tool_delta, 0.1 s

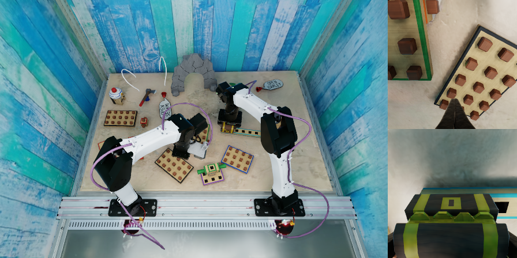R 145 893 520, -1 100 -4, 99 0 -17, 60. L -69 847 365, -7 100 7, -21 5 -98, 0. Camera 943, -2 87 49, 100 2 0

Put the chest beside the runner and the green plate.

R501499499500504500459 L500500500500500500500
